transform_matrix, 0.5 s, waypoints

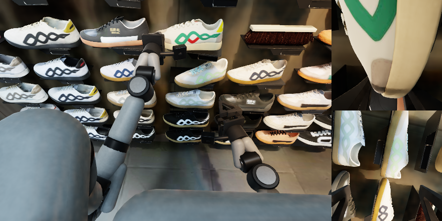R 477 -128 178, 97 23 -7, 3 19 98, 88. L 661 107 363, 99 -15 1, 0 -4 -100, 37. Base. Camera 65 63 622, 68 2 -73, 3 -100 0
right matrix: -0.238 0.030 0.971 0.477 0.955 0.191 0.229 -0.128 -0.179 0.981 -0.074 0.178; gripper: 0.088
left matrix: -0.150 0.005 0.989 0.661 -0.988 -0.043 -0.149 0.107 0.041 -0.999 0.011 0.363; gripper: 0.037
base: 0.000 0.000 0.000

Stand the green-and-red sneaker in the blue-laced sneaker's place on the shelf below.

right matrix: -0.171 0.064 0.983 0.447 0.952 0.268 0.148 -0.104 -0.254 0.961 -0.107 0.177; gripper: 0.089
left matrix: -0.153 0.004 0.988 0.607 -0.987 -0.042 -0.153 0.107 0.041 -0.999 0.010 0.355; gripper: 0.023
